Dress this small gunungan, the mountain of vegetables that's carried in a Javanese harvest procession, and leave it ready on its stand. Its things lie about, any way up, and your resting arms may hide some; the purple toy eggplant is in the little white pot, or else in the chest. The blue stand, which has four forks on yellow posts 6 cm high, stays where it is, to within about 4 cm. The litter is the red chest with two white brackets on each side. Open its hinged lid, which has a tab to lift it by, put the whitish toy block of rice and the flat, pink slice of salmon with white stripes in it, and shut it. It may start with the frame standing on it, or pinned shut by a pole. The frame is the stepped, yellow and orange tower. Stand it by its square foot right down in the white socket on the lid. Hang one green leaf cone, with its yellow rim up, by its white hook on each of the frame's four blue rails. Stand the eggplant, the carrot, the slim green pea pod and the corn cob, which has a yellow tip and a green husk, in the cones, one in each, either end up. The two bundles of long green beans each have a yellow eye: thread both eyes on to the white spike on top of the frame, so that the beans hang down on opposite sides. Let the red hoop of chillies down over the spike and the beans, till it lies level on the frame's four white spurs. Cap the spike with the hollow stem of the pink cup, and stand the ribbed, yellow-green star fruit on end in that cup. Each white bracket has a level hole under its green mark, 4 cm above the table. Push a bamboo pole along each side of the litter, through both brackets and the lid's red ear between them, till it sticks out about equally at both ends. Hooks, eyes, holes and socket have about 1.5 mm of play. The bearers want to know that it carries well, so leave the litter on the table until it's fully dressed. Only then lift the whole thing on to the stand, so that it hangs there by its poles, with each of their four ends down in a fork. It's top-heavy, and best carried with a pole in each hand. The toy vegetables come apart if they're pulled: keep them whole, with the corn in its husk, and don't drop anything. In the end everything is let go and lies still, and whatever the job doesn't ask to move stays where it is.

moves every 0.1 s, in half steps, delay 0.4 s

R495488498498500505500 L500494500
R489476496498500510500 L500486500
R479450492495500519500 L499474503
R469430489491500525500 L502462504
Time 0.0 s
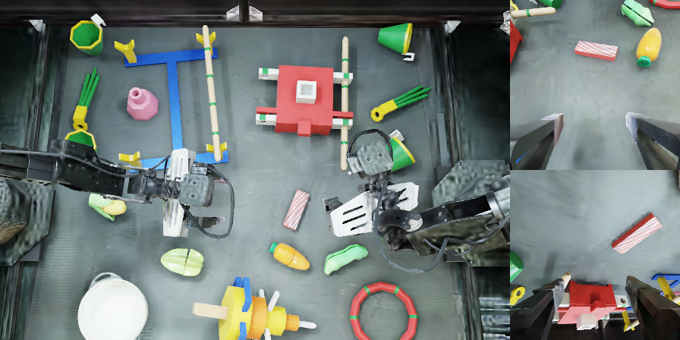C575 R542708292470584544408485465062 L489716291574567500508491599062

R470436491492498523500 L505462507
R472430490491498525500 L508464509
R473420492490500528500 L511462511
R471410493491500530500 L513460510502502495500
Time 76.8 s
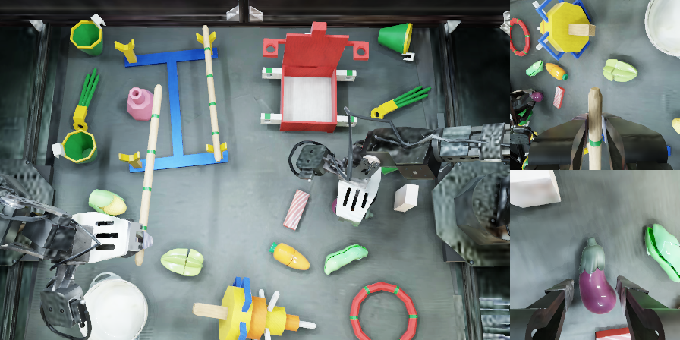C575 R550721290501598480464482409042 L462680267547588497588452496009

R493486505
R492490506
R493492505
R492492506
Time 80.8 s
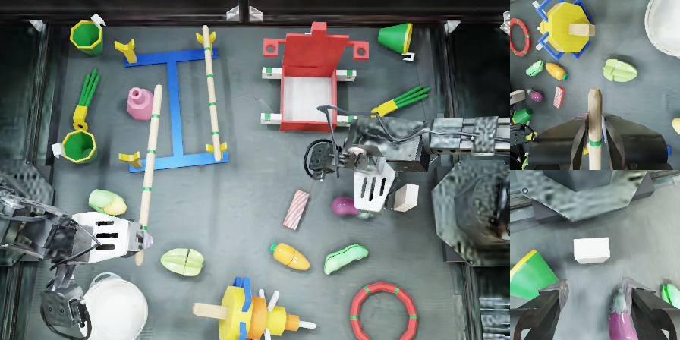C575 R567711295543589486475498403053 L462680267547588497588452496009

R516500497500494485500
R514500496500494489500
R509502496501496491500
R505502496
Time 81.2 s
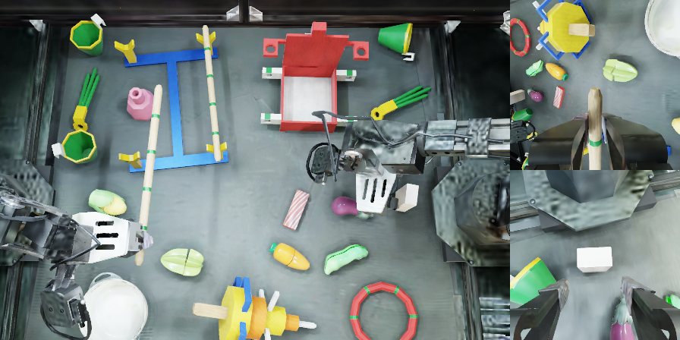C575 R569710295549586488477500403053 L462680267547588497588452496009

R506502498
R506502498
R503502497
R503502497
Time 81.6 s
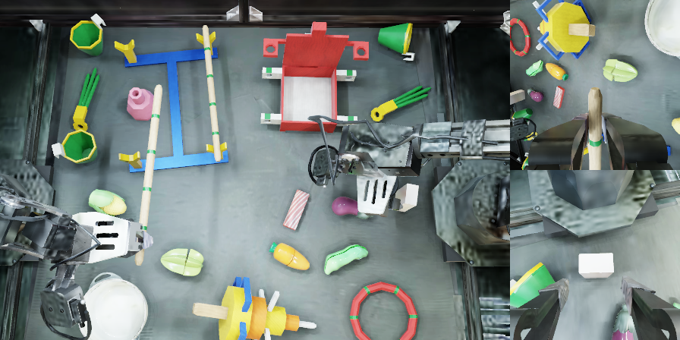C575 R570710295553584489478501402053 L462680267547588497588452496009

R505502496
R505502496
R506502498
R506502498
R506502498
R506502498
R503502497
R503502497
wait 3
R506508499
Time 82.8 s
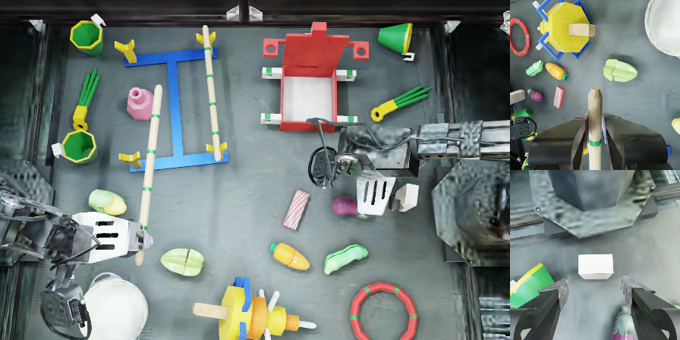C575 R571710295554583489479501402053 L462680267547588497588452496009

R508512499
R518524497
R524530494
R524528494
R522524495
R520520496
R518518497
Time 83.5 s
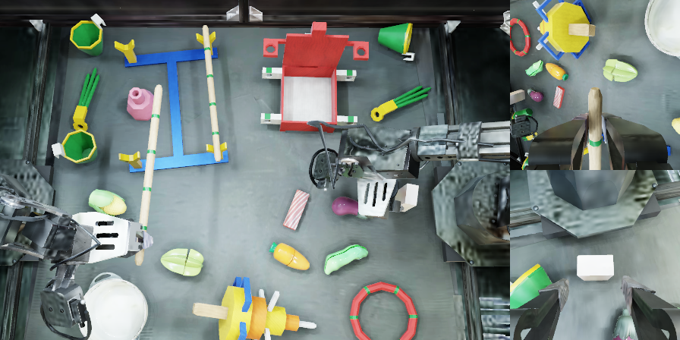C575 R572713295554584489479501402053 L462680267547588497588452496009

R516516497
R516514497499502498500
R514512496
R514512498
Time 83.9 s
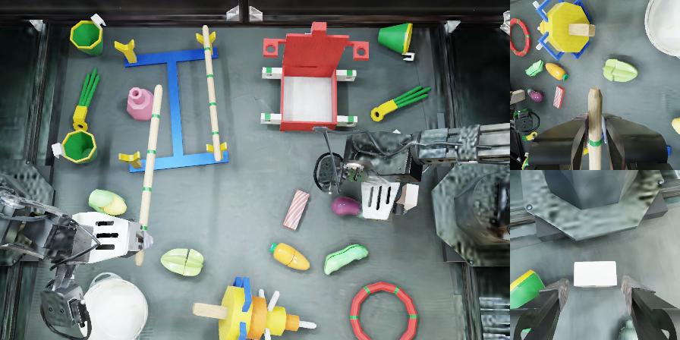C575 R574716294554584490479501402053 L462680267547588497588452496009

R514512498
R514510498
R512506497
R510504498
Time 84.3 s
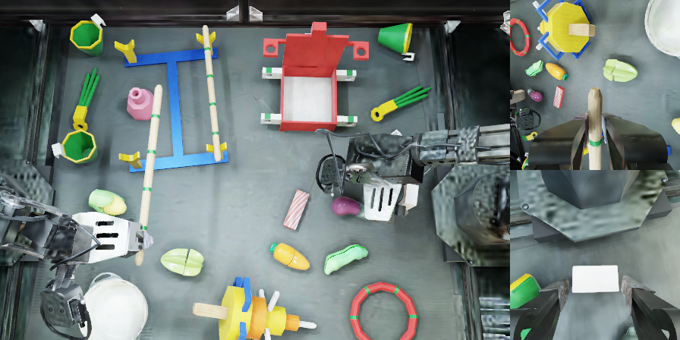C575 R575718294553584490479501402053 L462680267547588497588452496009

R508502499
R508502499
R508502499
R508502499
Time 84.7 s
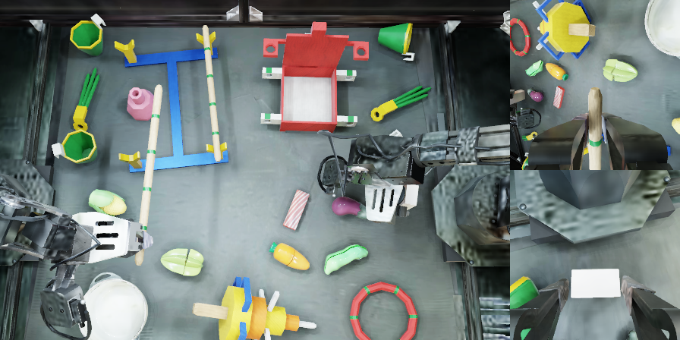C575 R576719294553584490479501402053 L462680267547588497588452496009

R508502499
R508502499
R506502498
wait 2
R500500500500500500460
R500500500500500500460
R502500499500500500461
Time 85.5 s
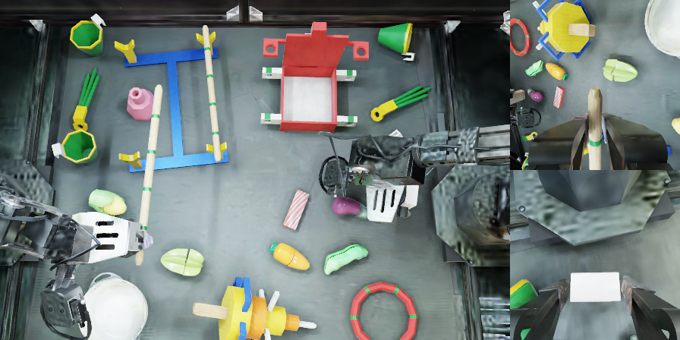C575 R577719294554584489479501402053 L462680267547588497588452496009

R502500499500500500463
R500500500500500500463
R500500500500500500463
hold
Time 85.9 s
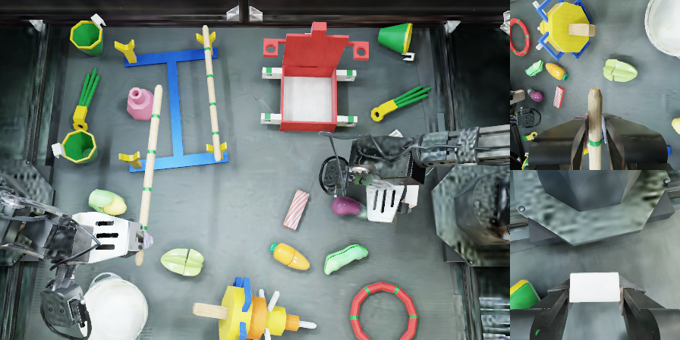C575 R577719294554584489479501402038 L462680267547588497588452496009

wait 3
R500480500
R500460500
R498446501
R494440501
R490458502
R490478502
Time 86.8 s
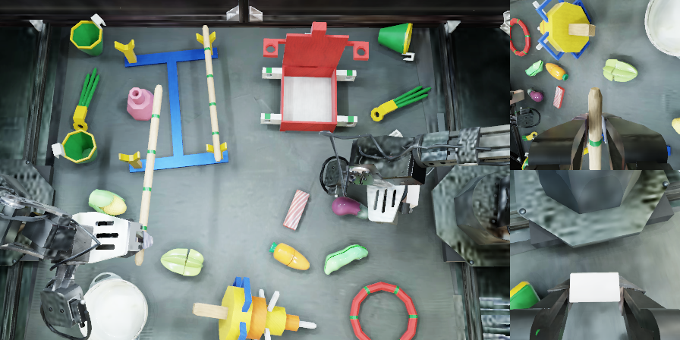C575 R578718294555583489479501402038 L462680267547588497588452496009

R490490502
R490494502
R488494503
R488494503
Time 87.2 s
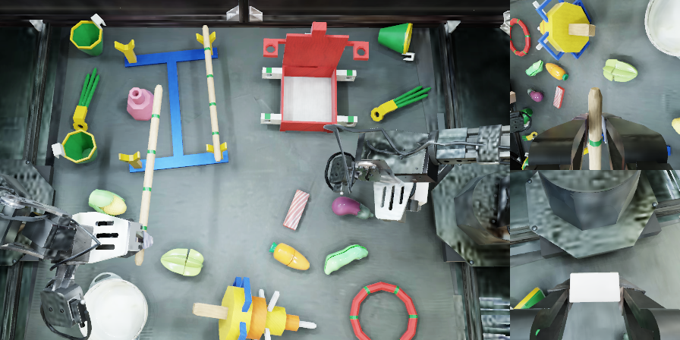C575 R578710293556582489479501402038 L462680267547588497588452496009

R488494503
R490494502
R490494502
R493496503
R494496502
R494496502
R494496502
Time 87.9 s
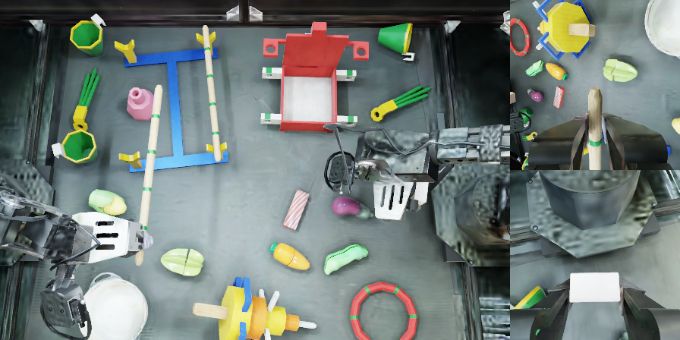C575 R578710293555583489479501402038 L462680267547588497588452496009

R494496502
R494496502
R494498502
R496498502
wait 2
R478494505509512507490
R457486507518522516490
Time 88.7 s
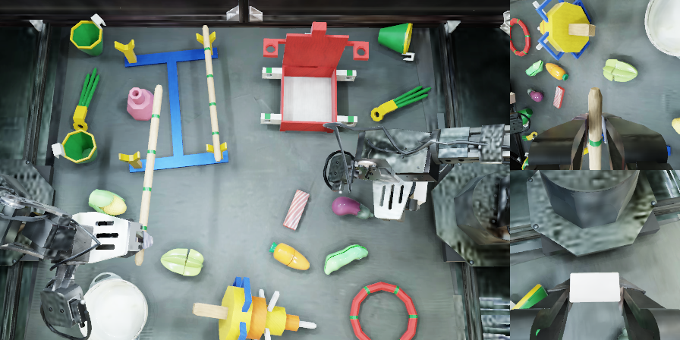C575 R577710294554583489479501402038 L462680267547588497588452496009

R443482514522526521490
R438480518523528523490
R435480526525528522490
R434480533527528521490
R436482543527526521490
R434482550527526523490
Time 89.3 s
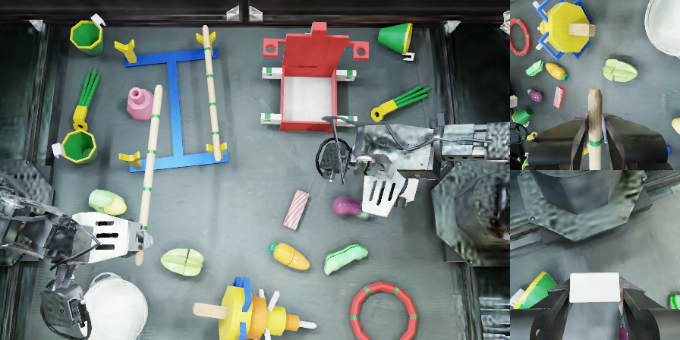C575 R570707295546589491466509406038 L462680267547588497588452496009

R436482558529526522490
R438482564529526522490
R441484566528526520490
R443484570528526520490
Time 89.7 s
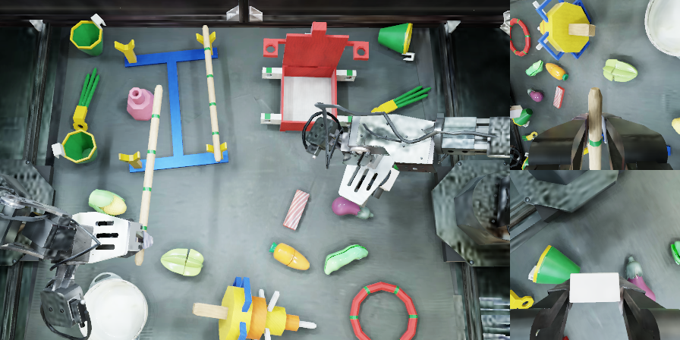C575 R559704300533594499448517416038 L462680267547588497588452496009

R462490549519516514490
R465490550519516514490
R459490557524520516490
R456488569528526519490
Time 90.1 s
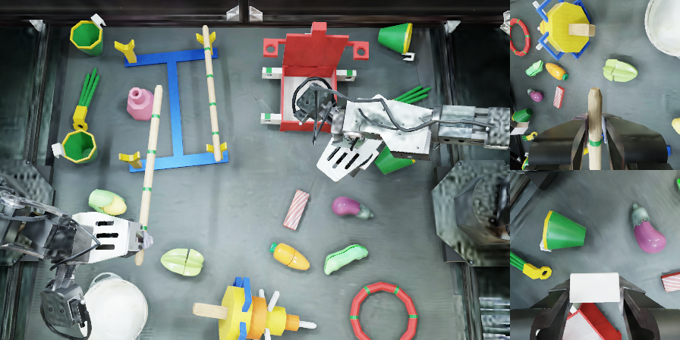C575 R548700312520597512430523432038 L462680267547588497588452496009

R456486571528526520490
R464488568528526520490
R469490564527528521490
R473498555525528522490
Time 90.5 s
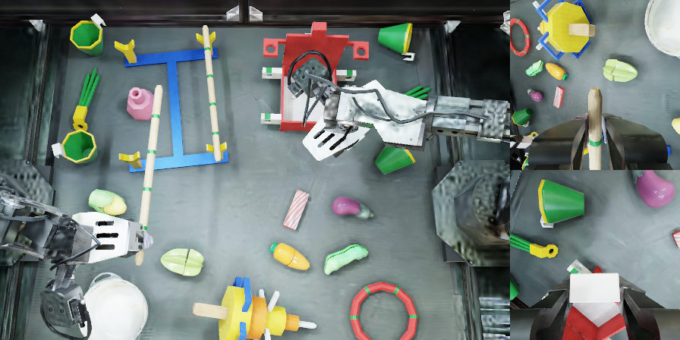C575 R542698321514596523420524445038 L462680267547588497588452496009

R479504548525528522490
R483514538525528522490
R491526530521530519490
R491536530520528517490
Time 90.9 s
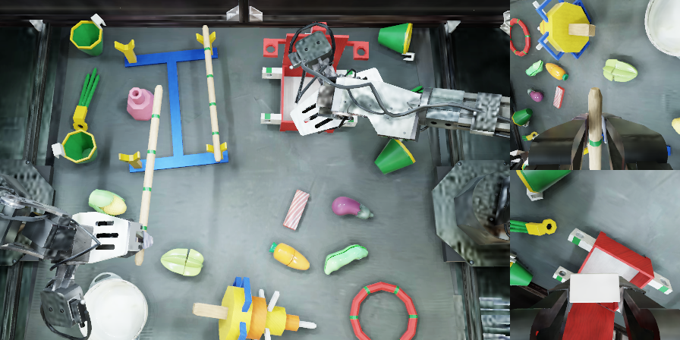C575 R537697331507593535409520465038 L462680267547588497588452496009

R487538532520524517490
R490528522515514511490
R490522517511508506490
R488520518511504504490
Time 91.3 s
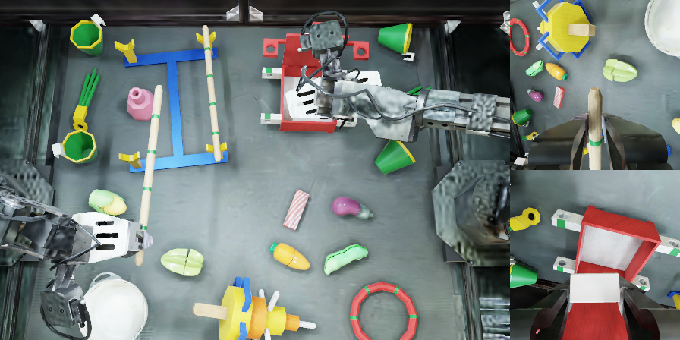C575 R534699337503588547401509488038 L462680267547588497588452496009

R487518516511504504490
R489514515508504503490
R492514512507502501490
R491510510505500502490
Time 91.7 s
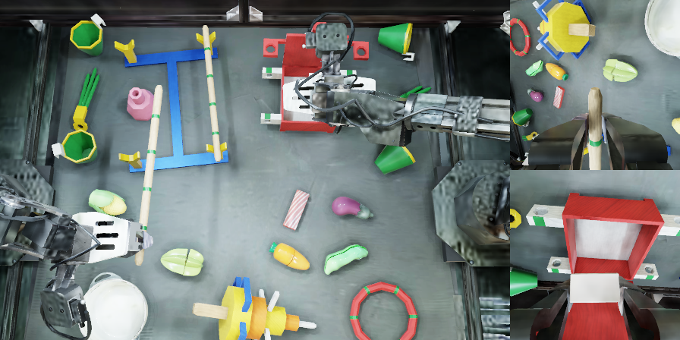C575 R532703342502585553400503498038 L462680267547588497588452496009

R491508510506500504490
R491506510506502504490
R493508509505502502490
R495508509
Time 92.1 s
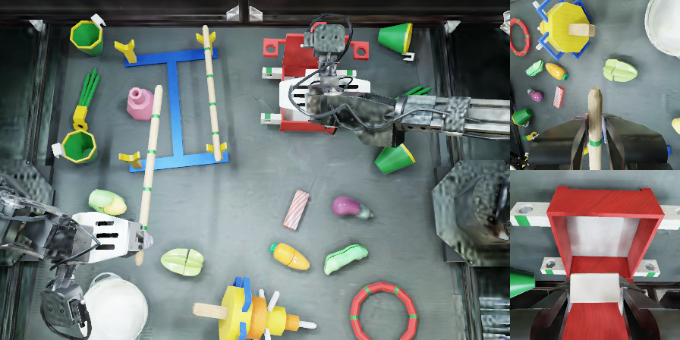C575 R531705344501583556400501501038 L462680267547588497588452496009

R494504507
R495500504
R495498504
R495498504
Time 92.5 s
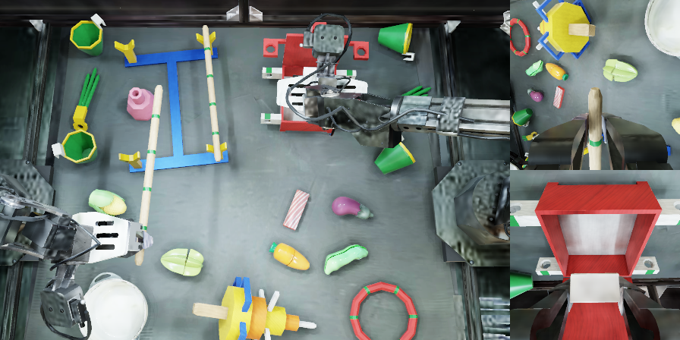C575 R530706345501582558400499504038 L462680267547588497588452496009

R495498504
R495498504
R497500503
hold
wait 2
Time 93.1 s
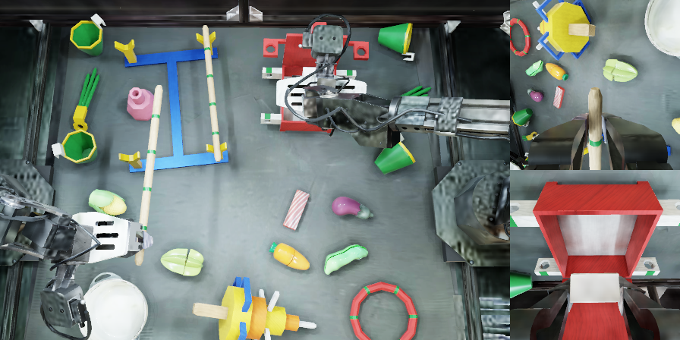C575 R530706345501581558400499503038 L462680267547588497588452496009

R499504503
R499510503
R499524503
R501536502502500499490
R505544502
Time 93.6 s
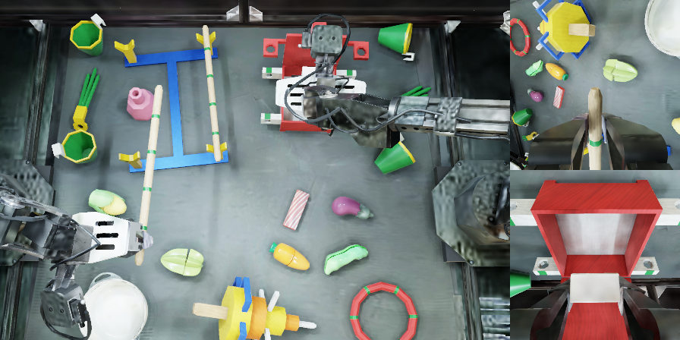C575 R529707345501581558400499503038 L462680267547588497588452496009

R508544499
R509540496
R509530496
R509526496
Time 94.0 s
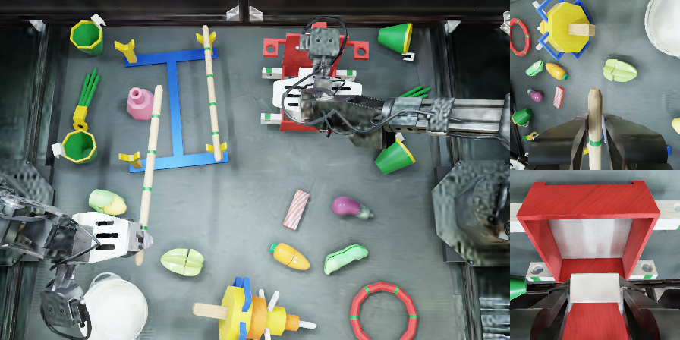C575 R528711346500581559400497503038 L462680267547588497588452496009

R509524496
R509524496
R511522495
R511520495
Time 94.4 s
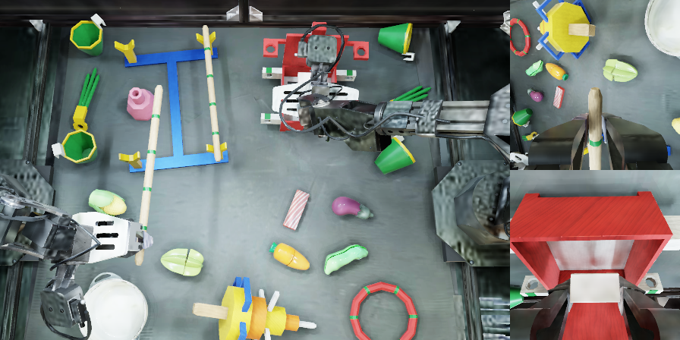C575 R528716347500580559400497503038 L462680267547588497588452496009

R511516495
R511516495
R511516495
R509514496
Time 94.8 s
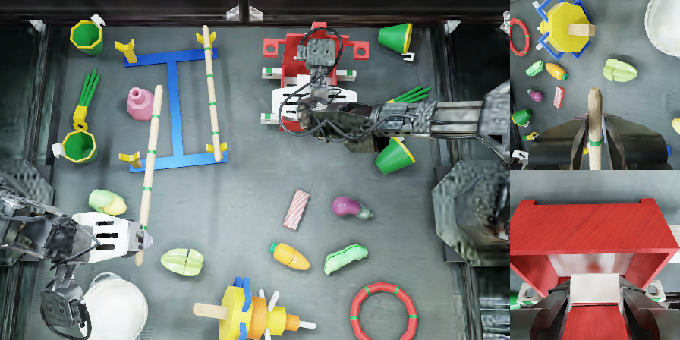C575 R528718347500580559400497503038 L462680267547588497588452496009

R511510495
R511508495
R511508495
R509506496
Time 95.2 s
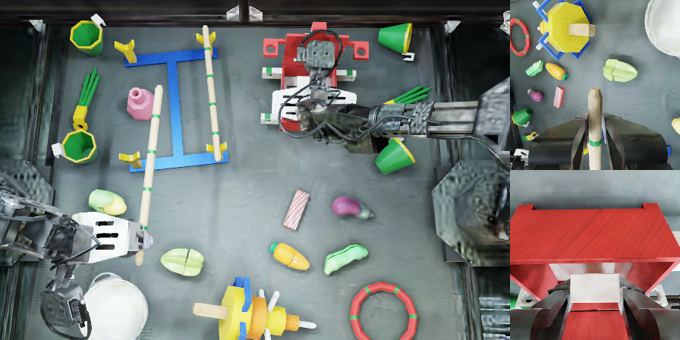C575 R528720347500580559400497503038 L462680267547588497588452496009

R511506495
R511508495
R511506495
R511506495
R511506495
R511506495
R511506495
R507504495
R503502497
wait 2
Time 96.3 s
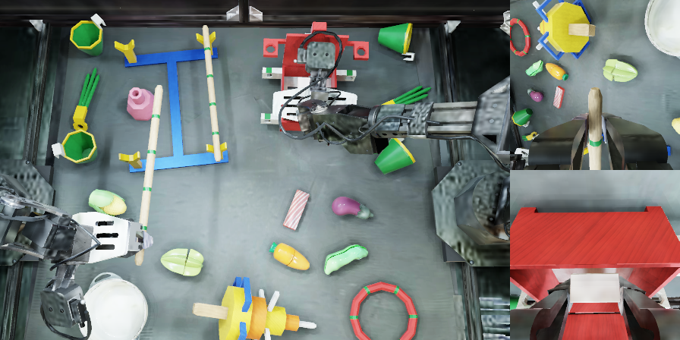C575 R529720346500581559400498503038 L462680267547588497588452496009

R499500498500500500514
R499500498500500500510
R499500498500500500508
hold
hold
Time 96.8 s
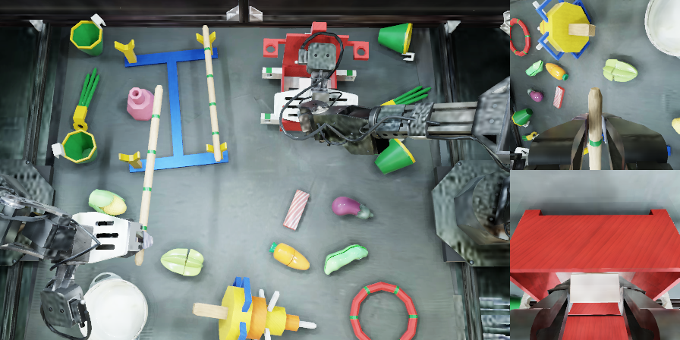C575 R529721346501581559400499503039 L462680267547588497588452496009

hold
hold
hold
R501496497
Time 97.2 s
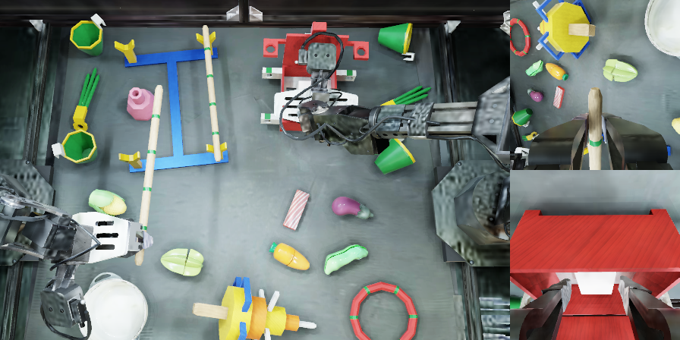C575 R529721346501581559400499503047 L462680267547588497588452496009

R499492494
R500480485
R498466479
R496456471
R496452469
R497456473
R496462480500496500500
R493466488496488495500
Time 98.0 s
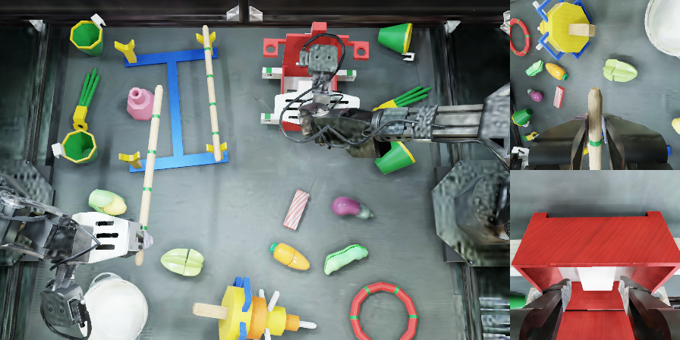C575 R530717343502581559400499504047 L462680267547588497588452496009

R491466495494482492500
R490462498493474488500
R488460498492468486500
R488464497489464485500
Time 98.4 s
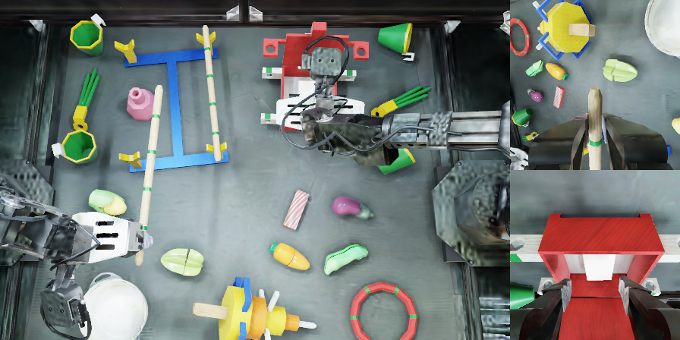C575 R530712339502581559400501502047 L462680267547588497588452496009

R486466493490464487500
R486470487490464487500
R481474482491462489500
R481478476491460489500
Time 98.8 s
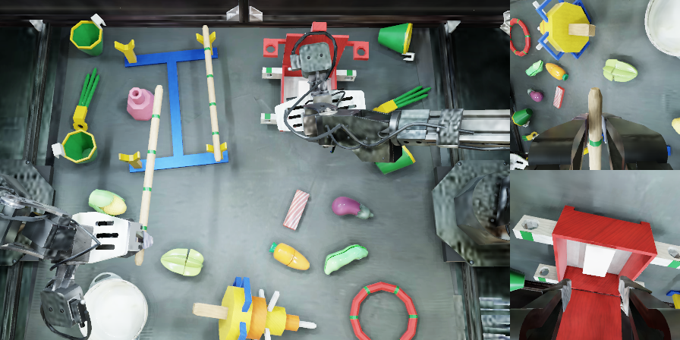C575 R530707337500584554403513480047 L462680267547588497588452496009

R478482470491460489500
R476484465491460489500
R474488459491458489500
R474490455492458491500
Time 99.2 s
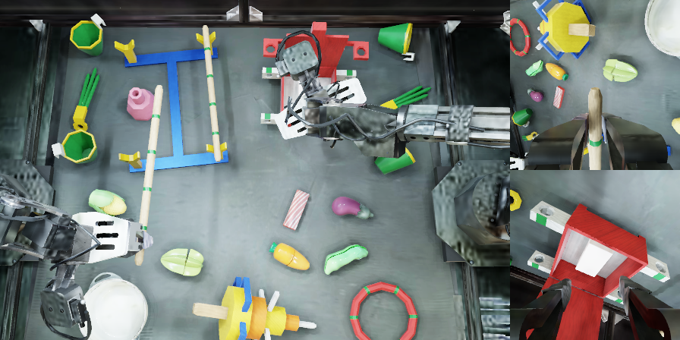C575 R529705334498587549411520459047 L462680267547588497588452496009

R476492454492458491500
R475494452492458491500
R475496452492458491500
R477498451492458492500
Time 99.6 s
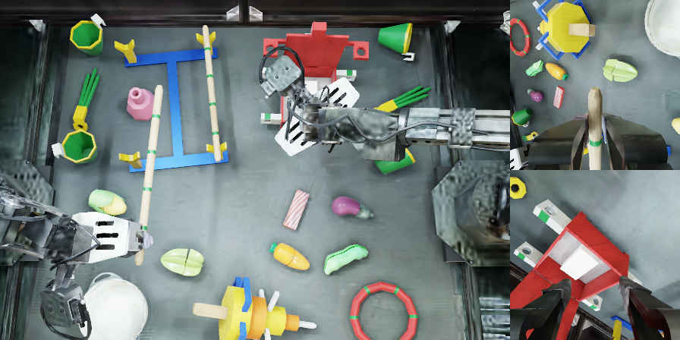C575 R527705327495591542429526435047 L462680267547588497588452496009

R479502450492458492500
R479506450492458491500
R481508450492456491500
R483512451492456491500
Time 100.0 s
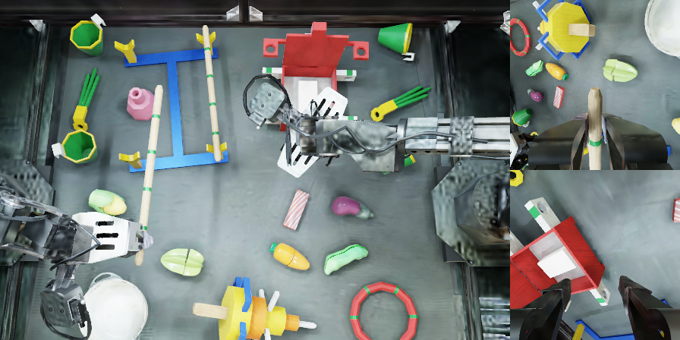C575 R525705319493593536451528417047 L462680267547588497588452496009

R481512451490456491500
R484514452491456493500
R485514454492456492500
R486516456492458492500
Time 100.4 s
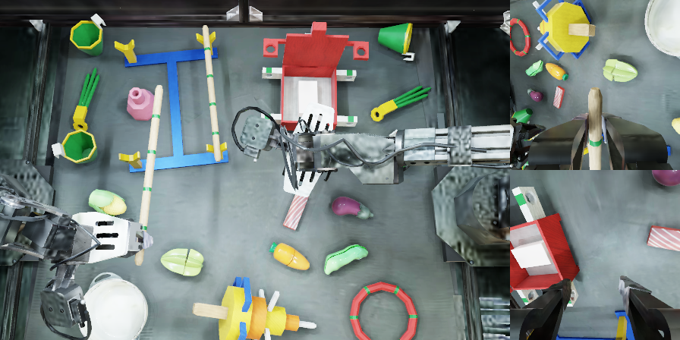C575 R523707311491595529478527406047 L462680267547588497588452496009

R491518458492456491500
R491516463492456492500
R491516465492456492500
R494516466492456492500
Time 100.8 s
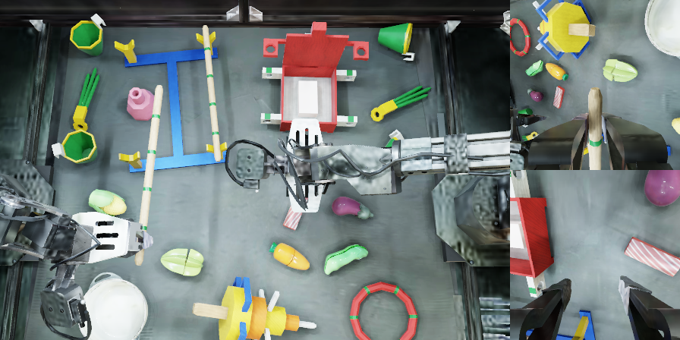C575 R522710304491597523506523403047 L462680267547588497588452496009

R496516469492456492500
R497514473492458492500
R501514476492458492500
R501512478492456492500
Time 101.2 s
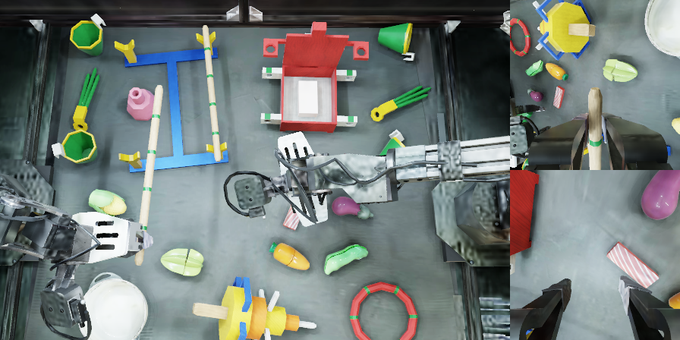C575 R521712299491598517534519408047 L462680267547588497588452496009

R501512478492456492500
R504512479492456491500
R507512480492458491500
R503508486493474494500
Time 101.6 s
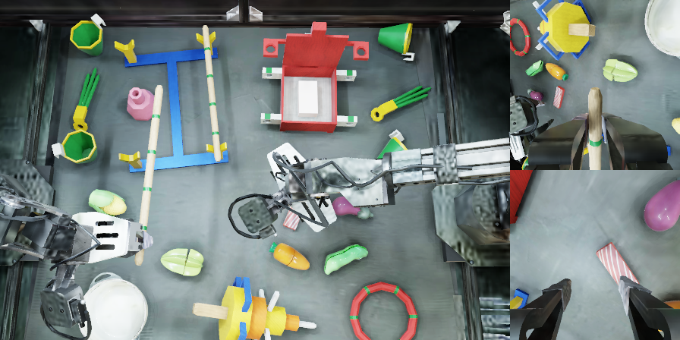C575 R521714295492599511559514420047 L462680267547588497588452496009

R501504487494476496500
R503504486493470494500
R502504488494472496500
R500502489494474496500
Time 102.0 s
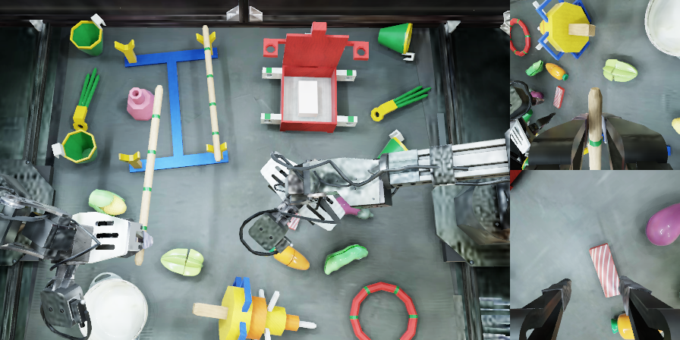C575 R522715293495600506577508437047 L462680267547588497588452496009

R501502487494470496500
R500502489494474496500
R498500490495482498500
R495500493496492500500
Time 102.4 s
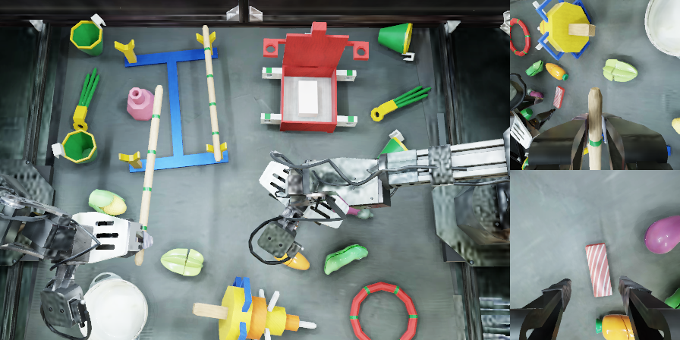C575 R523716291497600503587504451047 L462680267547588497588452496009

R493500494
R492500497
R492498497
R491498495
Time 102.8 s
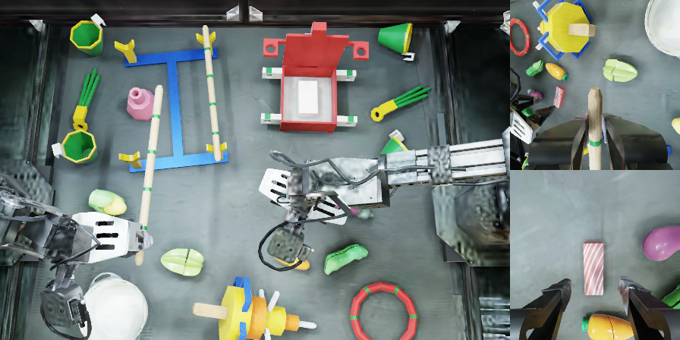C575 R524716290499600501592501462047 L462680267547588497588452496009

R491498495
R491498495
R492498497
R492498497
R495498498
R495498498
R495498498
R495500498
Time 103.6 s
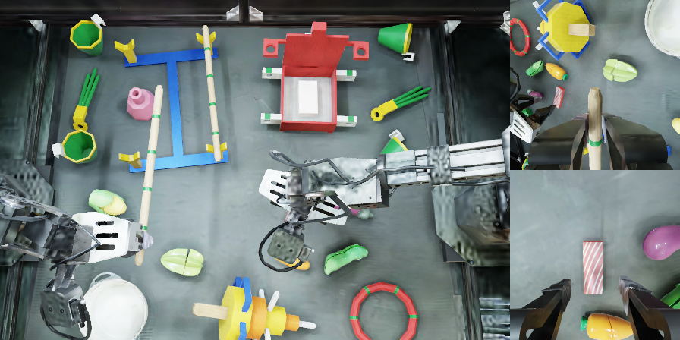C575 R524716290499600501592501462047 L462680267547588497588452496009

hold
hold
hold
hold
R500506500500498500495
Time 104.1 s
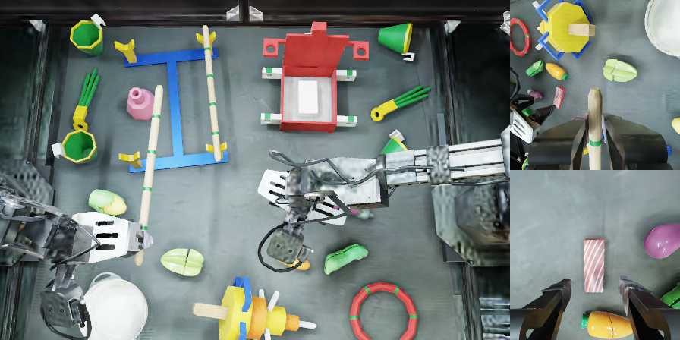C575 R523716290499600500593501462047 L462680267547588497588452496009

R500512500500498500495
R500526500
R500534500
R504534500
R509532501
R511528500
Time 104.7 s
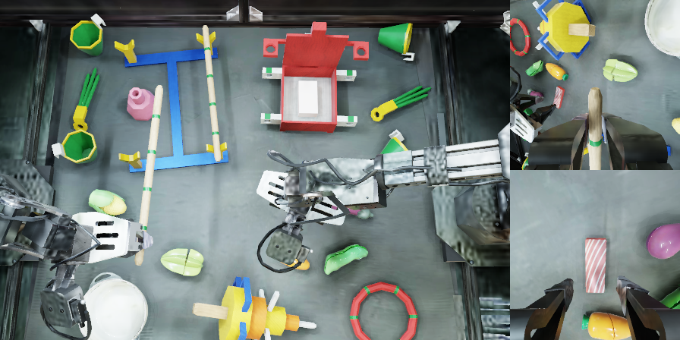C575 R522717290498600500593501463043 L462680267547588497588452496009

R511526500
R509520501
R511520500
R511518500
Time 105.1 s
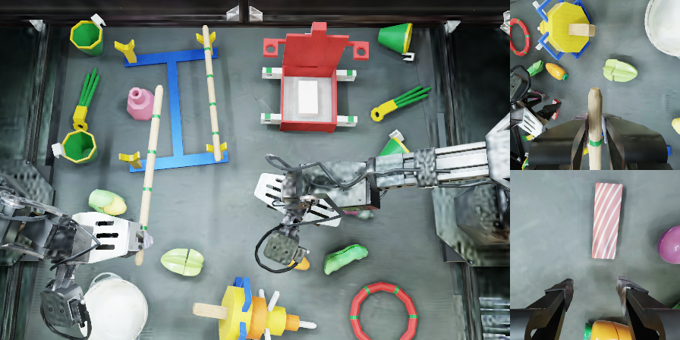C575 R522722290498600500593502463043 L462680267547588497588452496009

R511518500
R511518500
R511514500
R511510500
